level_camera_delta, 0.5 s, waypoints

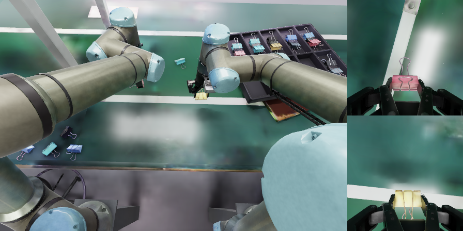R 129 654 430, -1 100 -1, -100 -1 -9, 52. L -150 651 499, 0 100 0, -22 0 98, 52. Camera 748, 1 90 44, 100 -1 0

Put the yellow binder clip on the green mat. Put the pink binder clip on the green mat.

R509498364501500500484 L457501342500500500484
